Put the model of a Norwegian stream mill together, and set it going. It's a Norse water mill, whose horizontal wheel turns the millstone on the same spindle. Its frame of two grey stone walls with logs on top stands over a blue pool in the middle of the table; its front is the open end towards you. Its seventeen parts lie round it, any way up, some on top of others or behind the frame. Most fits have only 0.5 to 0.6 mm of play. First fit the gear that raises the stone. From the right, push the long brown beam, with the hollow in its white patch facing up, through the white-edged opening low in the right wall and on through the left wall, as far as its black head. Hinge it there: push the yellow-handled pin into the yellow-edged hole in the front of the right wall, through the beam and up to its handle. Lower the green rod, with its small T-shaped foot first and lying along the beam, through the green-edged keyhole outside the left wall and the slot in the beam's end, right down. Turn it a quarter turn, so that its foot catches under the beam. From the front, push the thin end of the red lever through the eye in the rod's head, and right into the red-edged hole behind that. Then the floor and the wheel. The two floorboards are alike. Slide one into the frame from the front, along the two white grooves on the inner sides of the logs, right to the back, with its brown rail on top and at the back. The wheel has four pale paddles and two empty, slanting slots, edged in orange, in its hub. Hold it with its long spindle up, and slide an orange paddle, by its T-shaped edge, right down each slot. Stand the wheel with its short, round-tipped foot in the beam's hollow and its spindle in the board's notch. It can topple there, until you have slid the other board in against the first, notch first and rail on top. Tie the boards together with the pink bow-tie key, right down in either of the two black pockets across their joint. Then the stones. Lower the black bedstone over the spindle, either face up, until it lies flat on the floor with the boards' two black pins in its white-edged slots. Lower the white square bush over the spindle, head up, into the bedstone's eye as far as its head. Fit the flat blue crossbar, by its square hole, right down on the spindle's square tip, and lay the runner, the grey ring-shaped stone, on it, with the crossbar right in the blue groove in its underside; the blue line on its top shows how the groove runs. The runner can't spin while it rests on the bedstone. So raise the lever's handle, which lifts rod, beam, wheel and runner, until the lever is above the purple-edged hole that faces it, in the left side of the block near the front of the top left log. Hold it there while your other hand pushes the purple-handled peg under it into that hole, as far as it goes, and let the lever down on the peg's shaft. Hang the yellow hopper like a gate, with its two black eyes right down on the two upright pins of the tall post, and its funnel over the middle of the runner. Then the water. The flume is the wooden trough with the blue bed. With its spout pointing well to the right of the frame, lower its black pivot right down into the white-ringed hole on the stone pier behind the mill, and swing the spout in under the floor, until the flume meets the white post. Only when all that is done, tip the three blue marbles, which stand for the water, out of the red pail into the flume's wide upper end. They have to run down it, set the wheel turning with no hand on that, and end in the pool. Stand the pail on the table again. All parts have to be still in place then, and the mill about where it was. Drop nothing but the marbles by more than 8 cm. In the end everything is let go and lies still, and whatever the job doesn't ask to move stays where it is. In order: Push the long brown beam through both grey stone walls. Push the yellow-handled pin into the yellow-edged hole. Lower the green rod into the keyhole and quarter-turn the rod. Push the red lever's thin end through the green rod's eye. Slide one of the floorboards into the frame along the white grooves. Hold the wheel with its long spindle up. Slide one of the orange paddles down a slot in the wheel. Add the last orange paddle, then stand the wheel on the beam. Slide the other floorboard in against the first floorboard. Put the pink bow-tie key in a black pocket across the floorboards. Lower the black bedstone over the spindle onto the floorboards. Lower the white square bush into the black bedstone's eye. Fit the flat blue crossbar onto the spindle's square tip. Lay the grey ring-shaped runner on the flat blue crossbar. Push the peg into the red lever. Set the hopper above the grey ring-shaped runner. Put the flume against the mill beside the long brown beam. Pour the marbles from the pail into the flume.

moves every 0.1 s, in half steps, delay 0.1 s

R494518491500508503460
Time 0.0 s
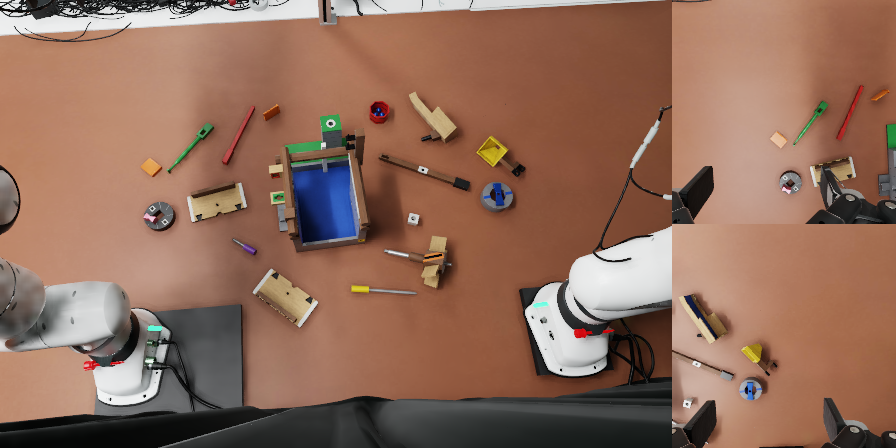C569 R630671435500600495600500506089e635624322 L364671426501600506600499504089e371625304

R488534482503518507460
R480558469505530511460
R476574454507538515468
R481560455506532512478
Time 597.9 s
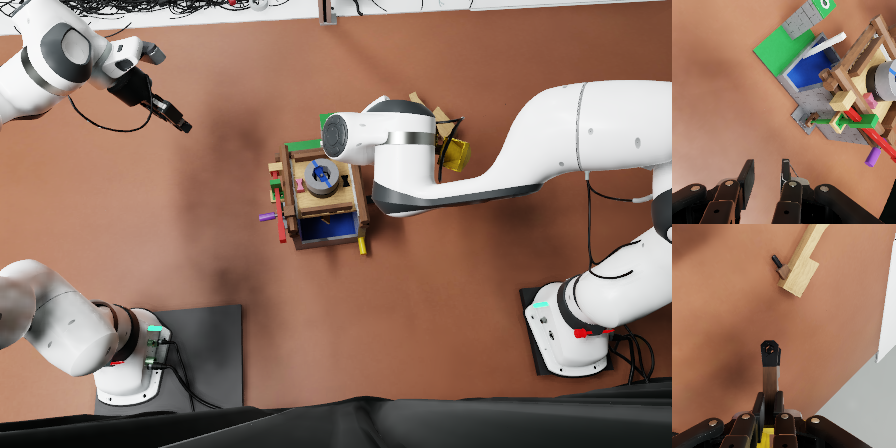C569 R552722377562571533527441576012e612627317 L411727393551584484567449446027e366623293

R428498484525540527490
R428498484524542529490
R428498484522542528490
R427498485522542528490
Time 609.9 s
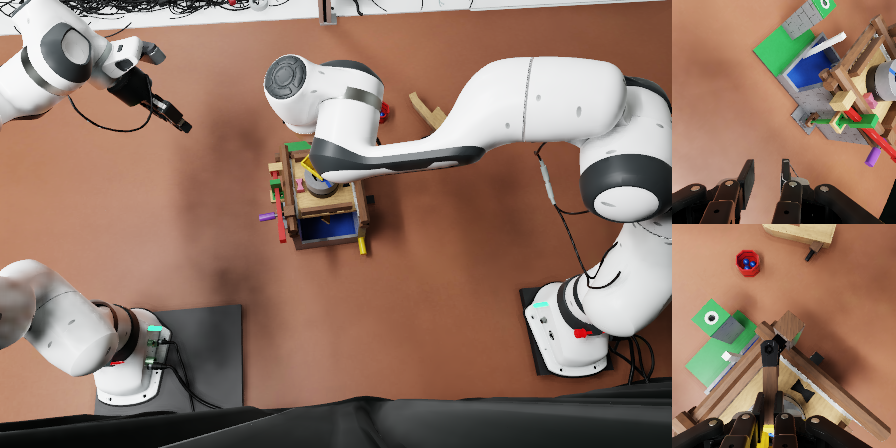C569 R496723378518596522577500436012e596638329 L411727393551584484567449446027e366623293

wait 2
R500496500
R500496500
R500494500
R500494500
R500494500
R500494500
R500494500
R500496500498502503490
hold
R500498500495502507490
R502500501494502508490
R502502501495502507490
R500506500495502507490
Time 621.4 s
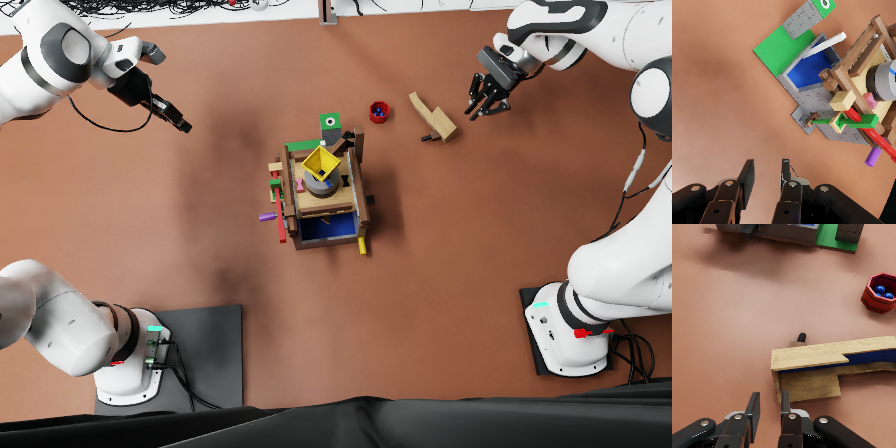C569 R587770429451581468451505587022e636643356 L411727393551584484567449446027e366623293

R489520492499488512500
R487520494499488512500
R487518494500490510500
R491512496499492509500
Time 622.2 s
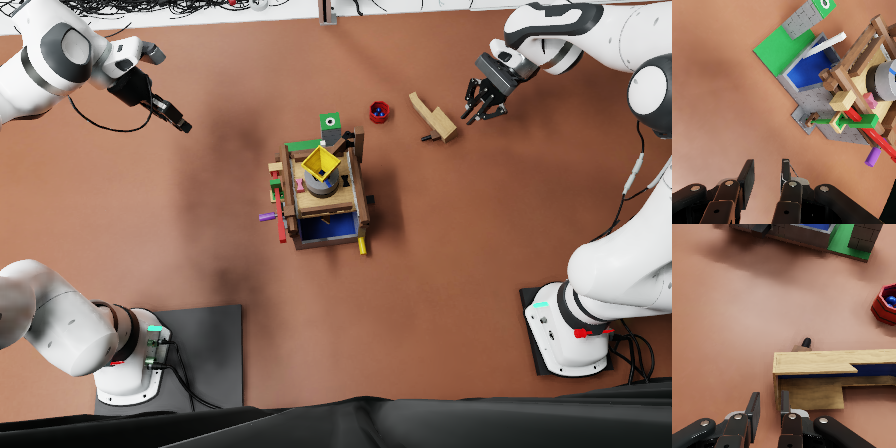C569 R585773428449579466444500583022e637645359 L411727393551584484567449446027e366623293

R495504497
R497502498
hold
hold
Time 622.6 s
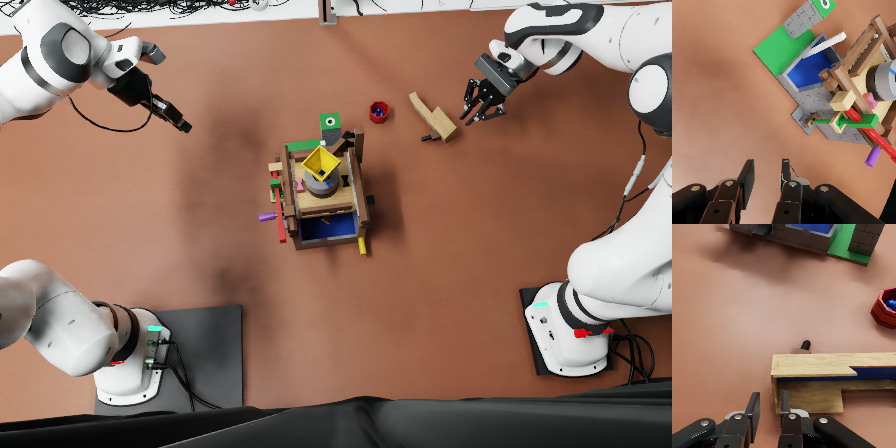C569 R584774428448578465444500583022e638646360 L411727393551584484567449446027e366623293

hold
hold
hold
hold
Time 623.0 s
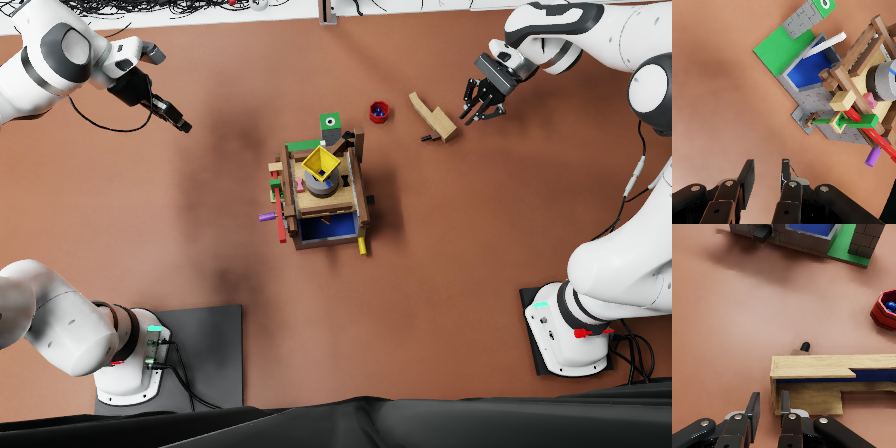C569 R584774428447577464444500583022e638647360 L411727393551584484567449446027e366623293

hold
R499504494500500497500
R495508494
R490516490
R488522486
R486528485
R486532485
R485536487
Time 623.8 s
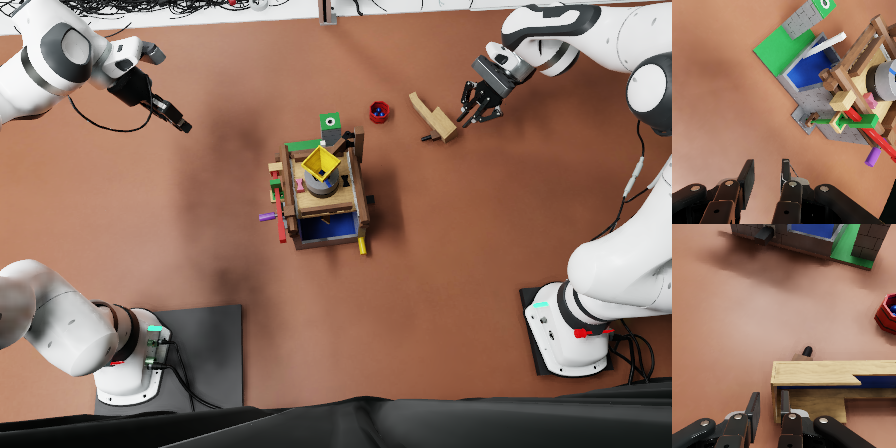C569 R582775426447576462443501582022e637647361 L411727393551584484567449446027e366623293

R483536490502502494500
R487530494503504495500
R488528496503504495500
R490526498503504495500
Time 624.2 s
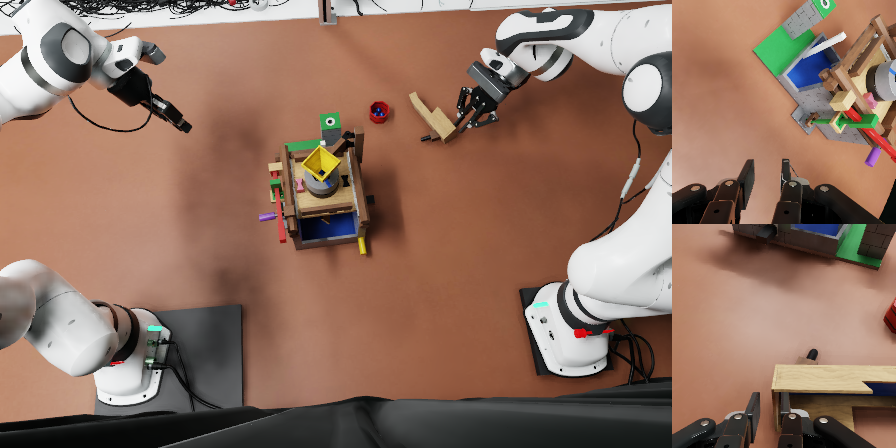C569 R580778424448576461442502581022e637649362 L411727393551584484567449446027e366623293

R490526498503504495500
R490526498505504496500
R490526498505504496500
R490524498505506496500
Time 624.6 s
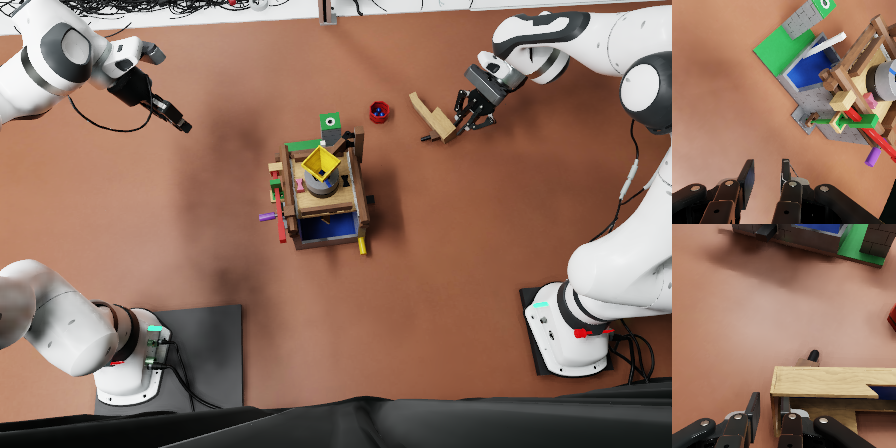C569 R579780424448576461442502581022e637650363 L411727393551584484567449446027e366623293

R491524496505504496500
R492520497505504496500
R494516498505504496500
R494514501505504496500
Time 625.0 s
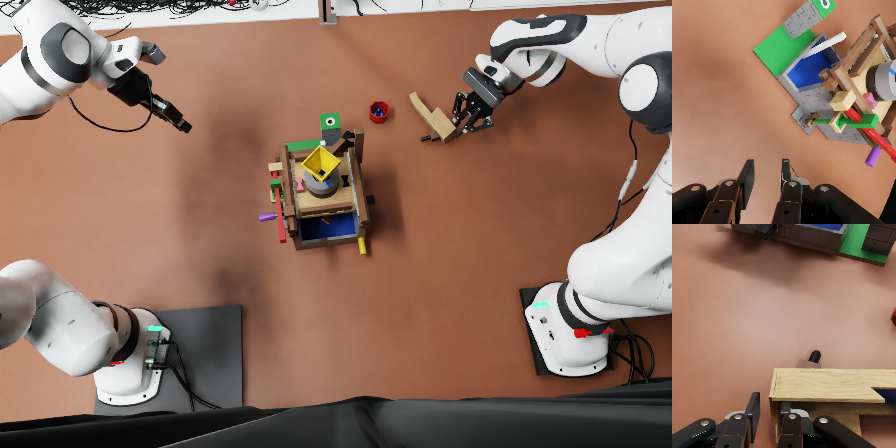C569 R578782423448576461442502581022e636650363 L411727393551584484567449446027e366623293

R496512502505504496500
R496512502505504496500
R496512502505504496500
R497510500505504496500
R498506499
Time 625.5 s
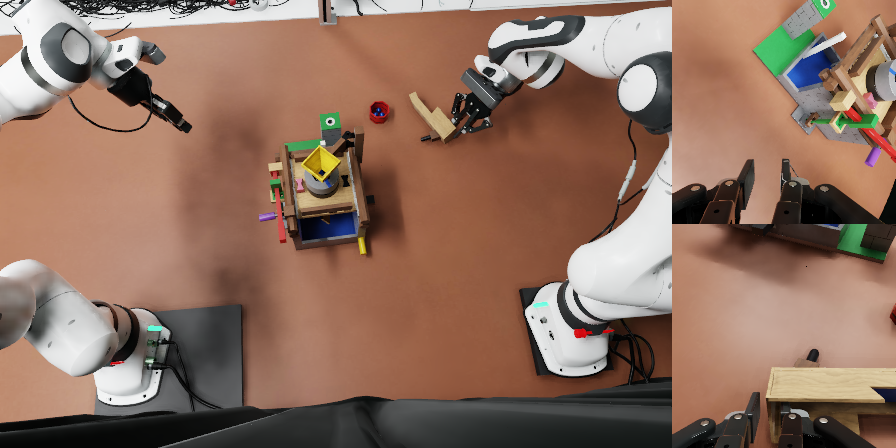C569 R578783423448577462443501582022e636650363 L411727393551584484567449446027e366623293

hold
R504496498
R506494499
R506494499
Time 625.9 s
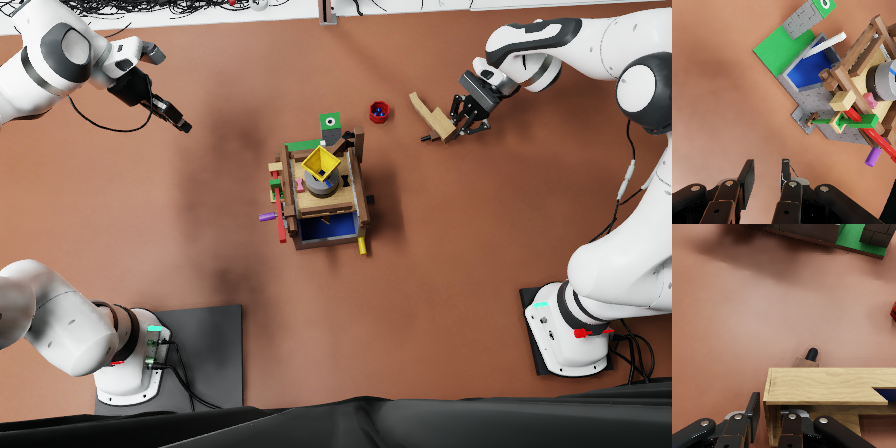C569 R577784423448577464443501582022e635650363 L411727393551584484567449446027e366623293

R506494499
R504496498
hold
hold
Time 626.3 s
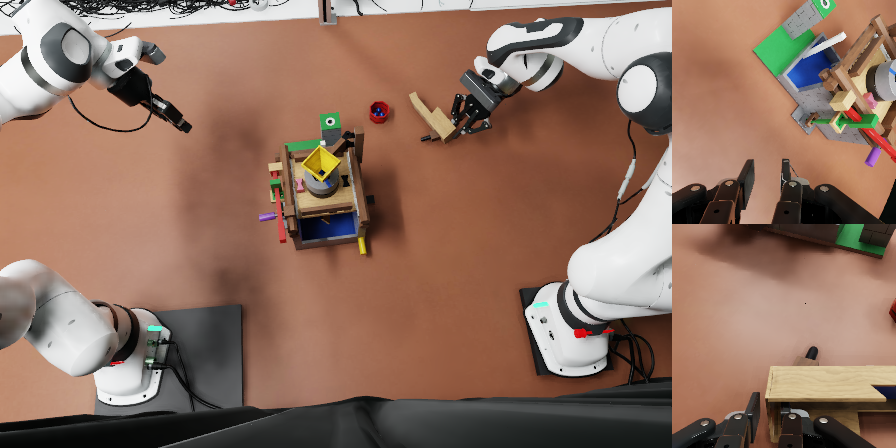C569 R578784423448578464444501583022e635650363 L411727393551584484567449446027e366623293

hold
hold
R499500502500500500479
R499500502500500500478
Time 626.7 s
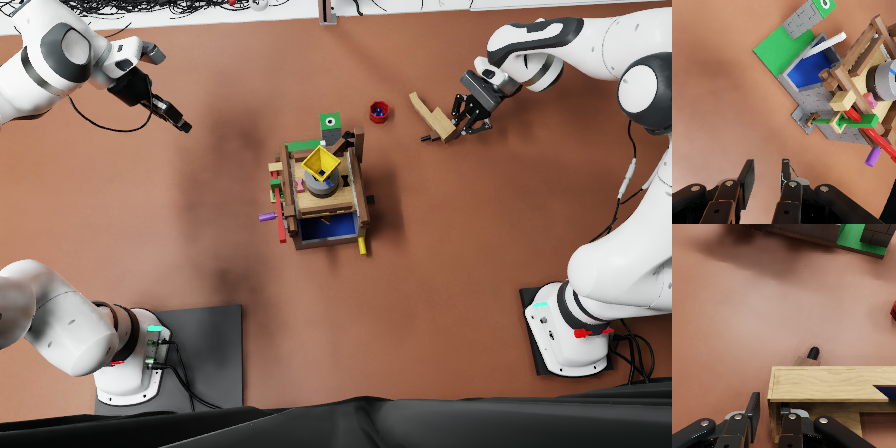C569 R578784423448578464444501583020e635649362 L411727393551584484567449446027e366623293

R499500502500500500482
R499500502500500500493
hold
hold
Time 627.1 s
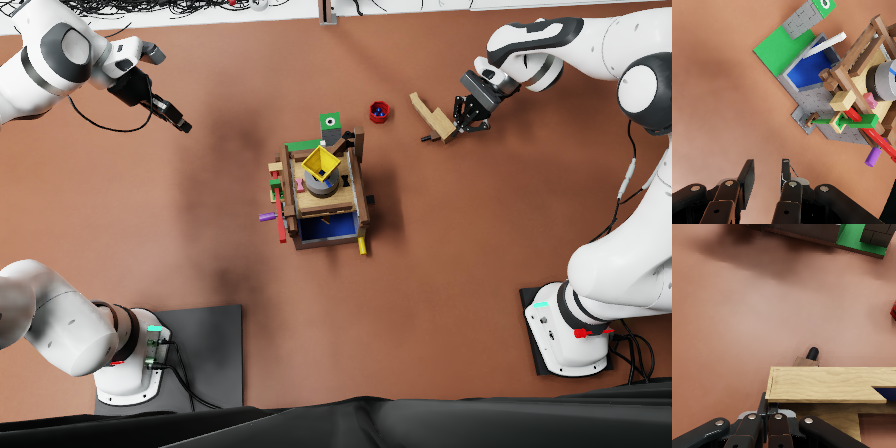C569 R578784423449578464444501583004e635649362 L411727393551584484567449446027e366623293

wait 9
R499482502 L515506510503500492500
R500462503 L528514522506500485500
R500438503495506497496 L548524543512500472500
R500420500489512495496 L559538562515500464500
R500430493488512496496 L546542557514502473500
R493428490483518493496 L547548562516502474500
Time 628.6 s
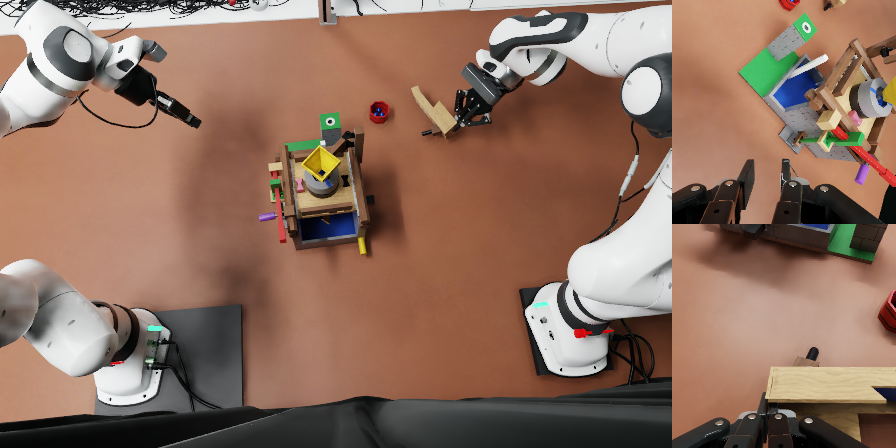C569 R577777425449578465446502584004e635647360 L417727397563577488560442445027e369624296

R486428488476524488496 L555544571519502469500
R486438485478522487496 L551536570520500472500
R476436488478526487496 L556542569520500472500
R468436490476528485496 L565544568522500469500
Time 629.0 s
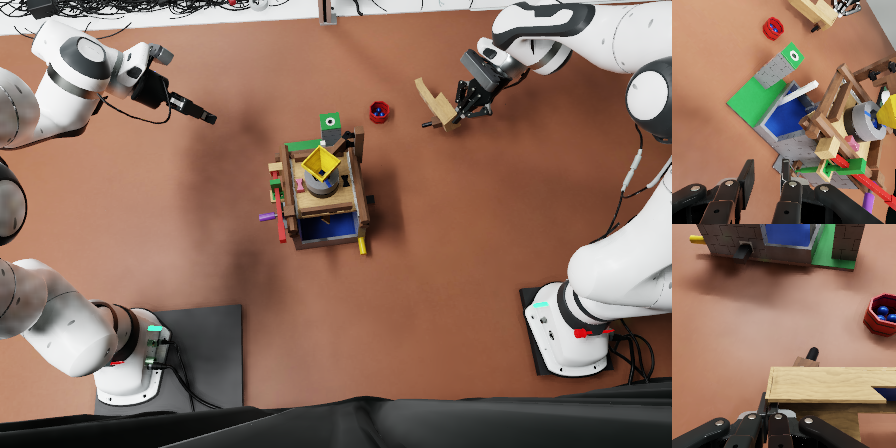C569 R575768425449578465457512589004e633643356 L425732403574567493551438441027e375625304

R473444490478526487496 L559538559520502472500
R467444491476526485496 L569542551521502471500
R461444492473530486496 L577542547523500467500
R466450493476526488496 L567536540521500471500
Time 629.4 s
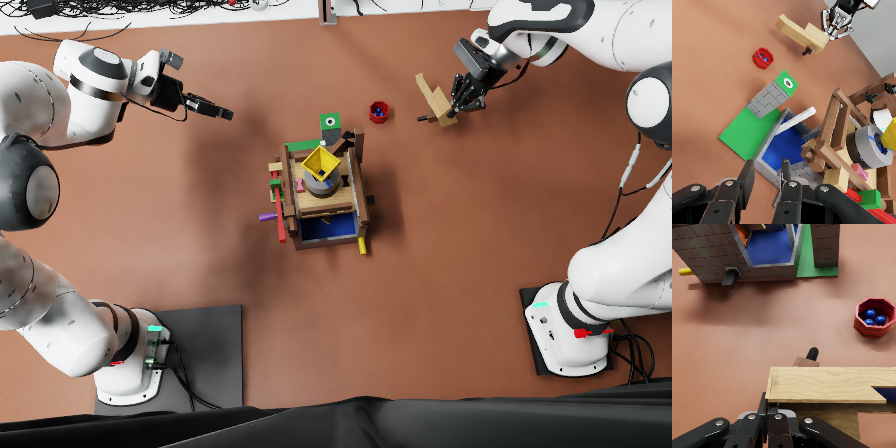C569 R570760424450579464471523593004e631640352 L434737409583556500543437436027e382628312

R457448494476530485496 L566538534521500471500
R450444494473534483496 L567536533522500469500
R440440492469538481496 L548526529517500475500
R434436493468540480496 L526520526510500485500
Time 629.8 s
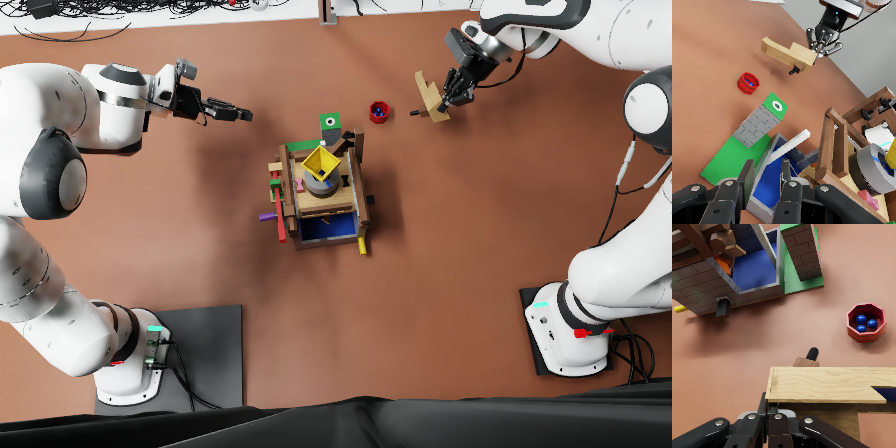C569 R562754424450579464488535593004e628638350 L445741411590543505534437430027e387632318

R431438493468540480496 L509512526507500493500
R433440494468540480496 L502502526507498493500
R432444496466542479496 L501500523506498495500
R432446496467542477496 L502502518506500495500
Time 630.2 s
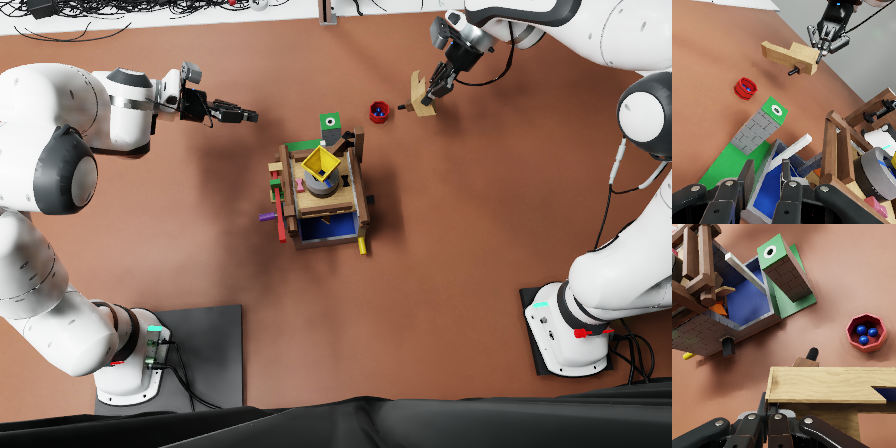C569 R550745423450579464511548587004e625637348 L447743412591541506533438429027e389634321

R431450498467542477496 L502506514
R431452498467542477496 L502508511
R430454499467542477496 L503506507
R428458501467542477496 L500504503
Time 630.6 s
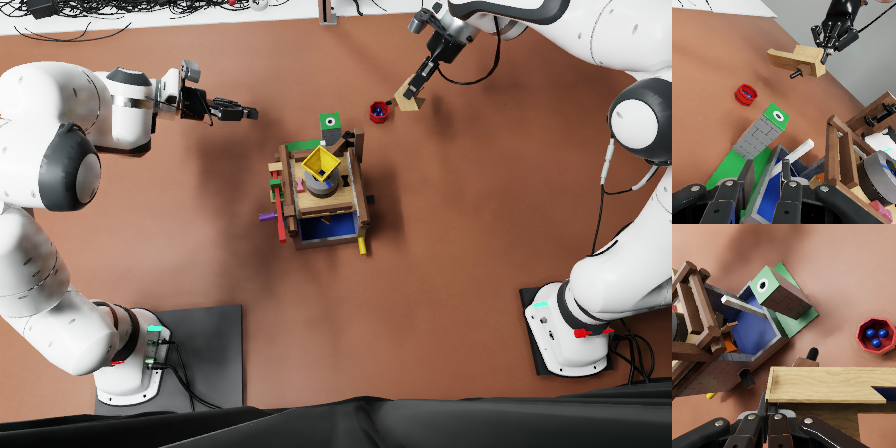C569 R538737422451579464535556575004e621637347 L447743414592539507532438428027e389635322

R427462503466542479496
R426468504465540477496
R425472506465540477496 L500496497
R423474509466542476496 L500496497
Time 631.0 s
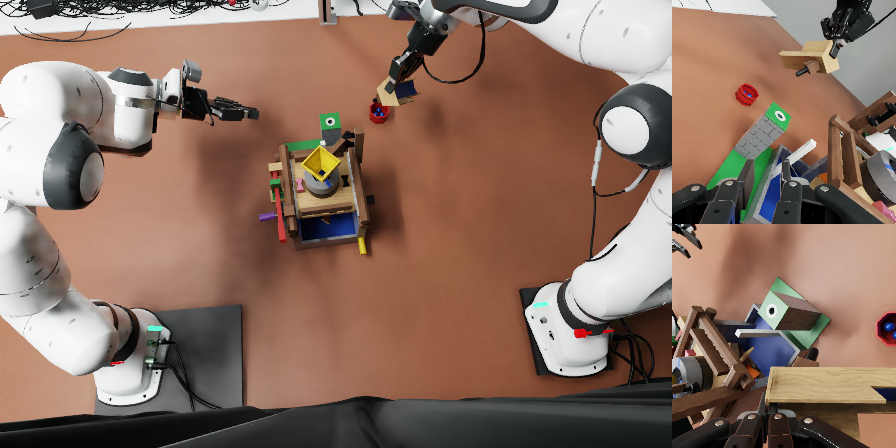C569 R526729421451579463555561557004e617639347 L447744415592539507531439428027e390635323

R421478511466542476496 L500496497
R421480511467542474496 L500496497
R421482511467540474496 L500496497
R423486512468540473496 L500496497
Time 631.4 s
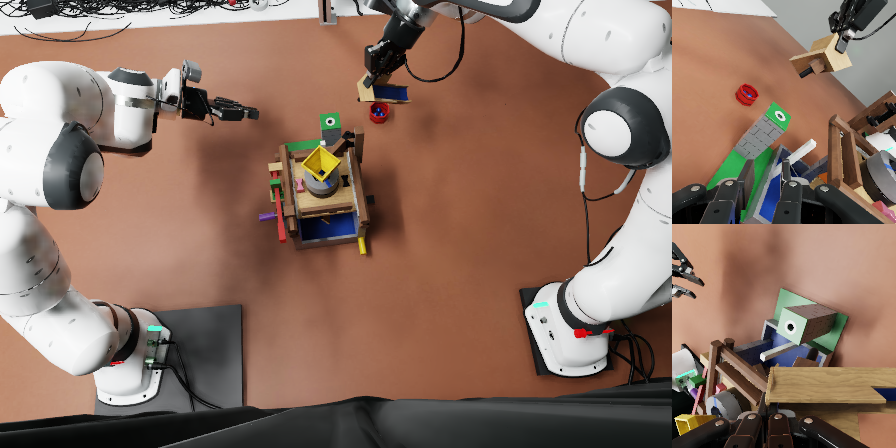C569 R512724420451578462572561534004e612642349 L447744415592539507531439428027e390635323

R422494513468540473496 L500496497
R424500515469540471496 L500496497
R425514516468540470496 L500496497
R425528516468542470496 L500496497
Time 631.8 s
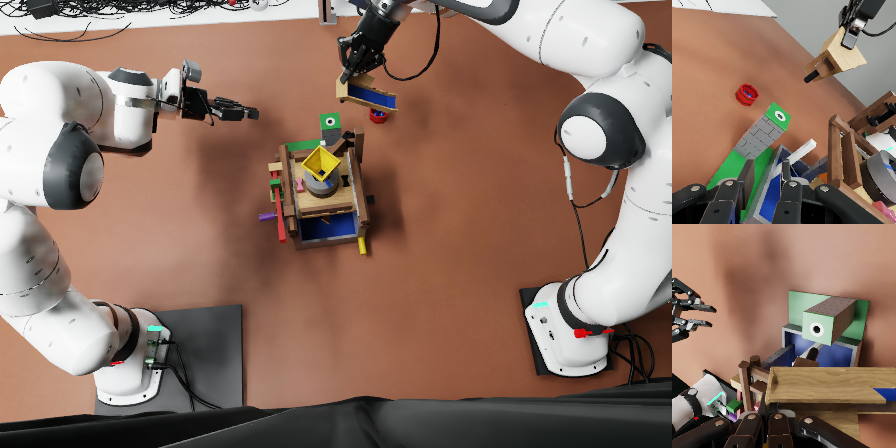C569 R499720419451578461582556509004e605648352 L447743415592539507531439428027e390635323

R443550518469540471496
R463566521474534474496
R483566520479528478496
R499562522484520481496 L498502496
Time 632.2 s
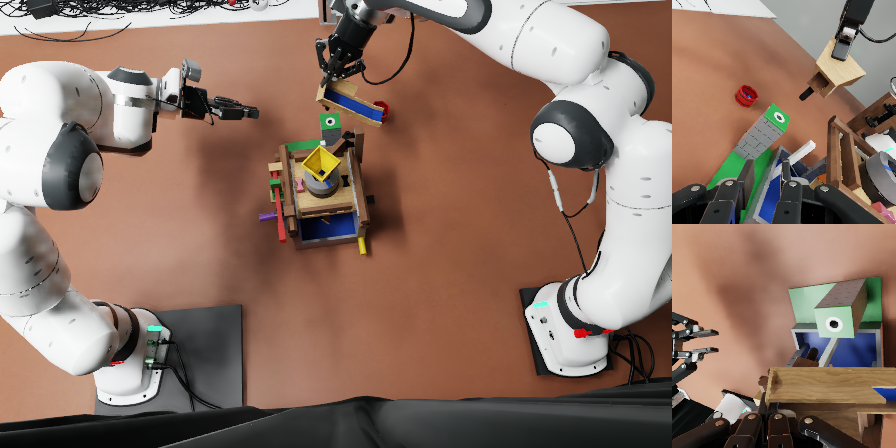C569 R488724419451578460587547485004e598655355 L447743415592538507531439427027e390635323

R506552519489516485496 L498502496
R510546517492512487496 L498502496
R511538515494510488496
R508534516496506492496
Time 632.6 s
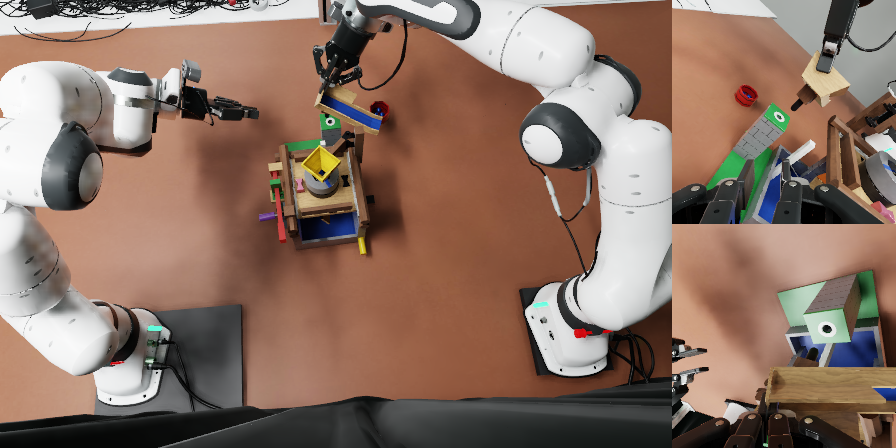C569 R487730419453578459588542477004e596659357 L447743414592538507531439427027e390635323

R508534516497506493496
R508536516497504493496
R508538516499504494496
R508538516499504494496
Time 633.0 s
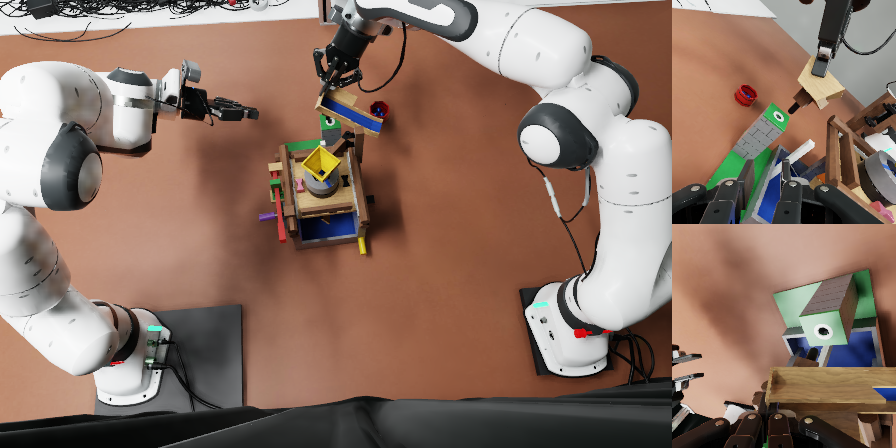C569 R487732419453578458588540476004e596660357 L447743414592538507531439428027e390635323

R507532517499504494496
R508526516501504496496
R508522516501504496496
R508520516
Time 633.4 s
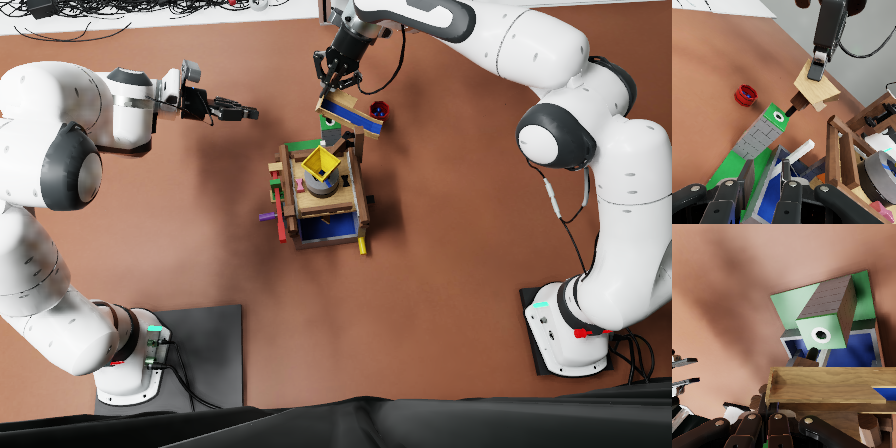C569 R487734419453578458588540476004e596661358 L447743414592538507531439428027e390635323

R508520513
R508518513
R505514511
R503506507
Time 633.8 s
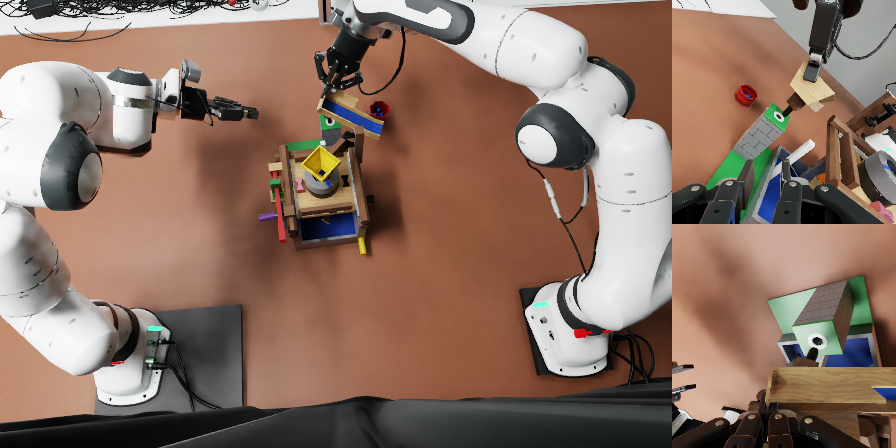C569 R488736421454579459589539475004e595662358 L447743414592538507531439428027e390635323

R501500506
R500496503
R500496500
hold
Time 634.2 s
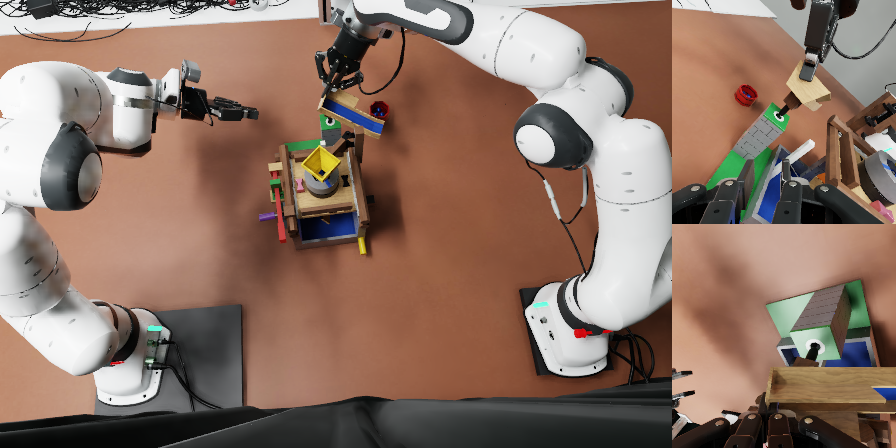C569 R488737422454579459589538474004e595662359 L447743414592538507531439428027e390635323

R501498496
R501500496
R501500496
hold
hold
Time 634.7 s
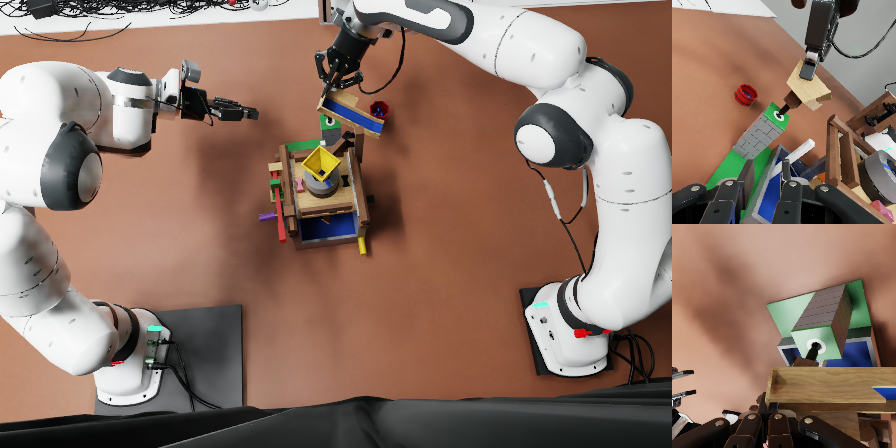C569 R488736422454579459589538474004e595662359 L447743414592539507531438428027e390635323

hold
R502502497
R502506497501500498496
R501508496503500500496
R501512496
R500510497
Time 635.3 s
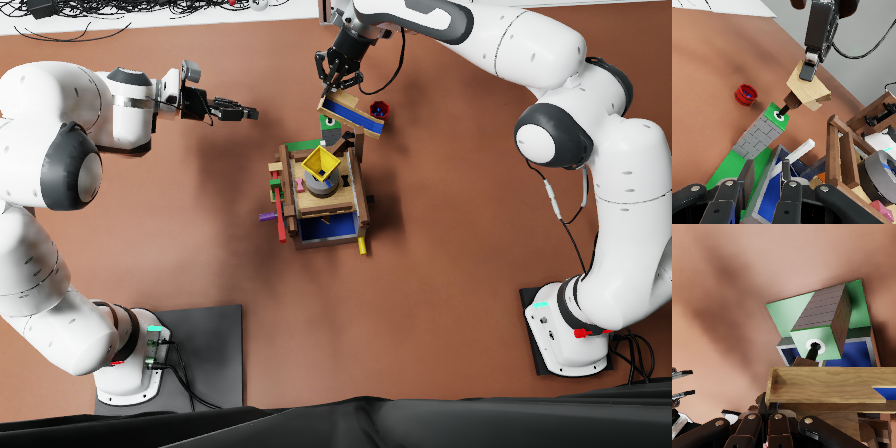C569 R488737421454579459589538474004e595662359 L447743414592539507531438428027e390635323

R500508500
R500506500
R500504500
R500504500
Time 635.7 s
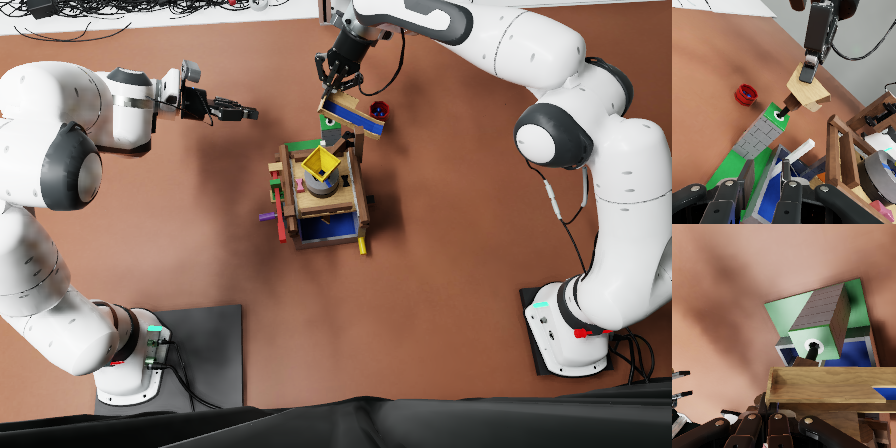C569 R488738421454579459589538474004e595662359 L447743414592539507531438428027e390635323

hold
hold
R502498497
R502496497
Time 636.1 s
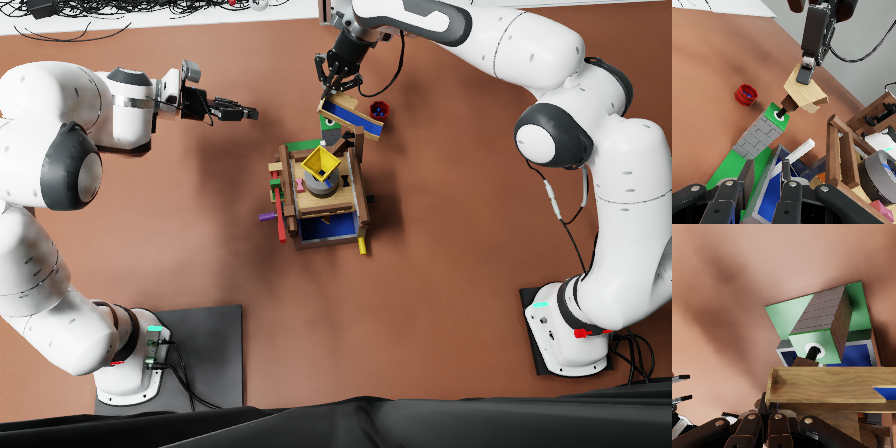C569 R488739422454579460589538474004e595662359 L447743414592539507531438428027e390635323

R502494497
R501496498
hold
hold
